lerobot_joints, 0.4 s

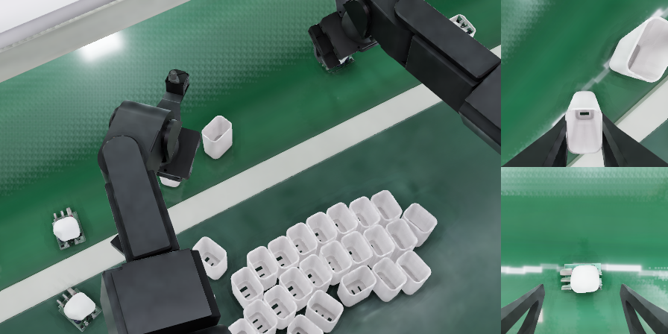R joints -47 11 26 -43 -27 -8 64, 633 -226 41, 36 1 -93, 2 -100 -1, 79. L joints 44 -3 -16 46 12 -36 -73, 581 100 38, 18 -18 -97, -72 -70 0, 29. Camera 121 226 915, 40 -23 -89, -49 -87 0
{"right_j1.pos": -47.0, "right_j2.pos": 10.9, "right_j3.pos": 25.9, "right_j4.pos": -43.1, "right_j5.pos": -26.8, "right_j6.pos": -7.6, "right_j7.pos": 64.0, "right_grip.pos": 79, "left_j1.pos": 44.4, "left_j2.pos": -2.6, "left_j3.pos": -15.8, "left_j4.pos": 45.7, "left_j5.pos": 12.0, "left_j6.pos": -36.0, "left_j7.pos": -73.5, "left_grip.pos": 29}

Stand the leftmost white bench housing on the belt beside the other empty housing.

{"right_j1.pos": -47.0, "right_j2.pos": 10.9, "right_j3.pos": 25.9, "right_j4.pos": -43.1, "right_j5.pos": -26.8, "right_j6.pos": -7.6, "right_j7.pos": 64.0, "right_grip.pos": 79, "left_j1.pos": 44.4, "left_j2.pos": -3.2, "left_j3.pos": -16.1, "left_j4.pos": 46.0, "left_j5.pos": 12.2, "left_j6.pos": -35.9, "left_j7.pos": -73.2, "left_grip.pos": 18}
